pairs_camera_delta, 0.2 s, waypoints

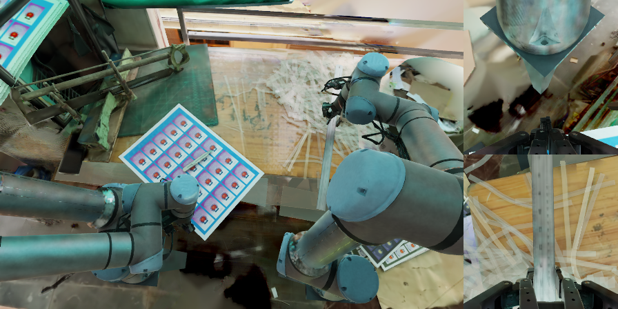R 389 -126 987, 0 39 92, -96 -26 11, 31. L -183 246 926, -20 52 83, -62 -72 30, 0. Camera 965, 1 -38 -92

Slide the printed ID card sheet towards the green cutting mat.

R: position x=+0 y=+0 z=+0 grip=-30 | L: position x=+69 y=-20 z=+10 rotation rx=+8.9 ry=+9.8 rz=-4.0 grip=+1
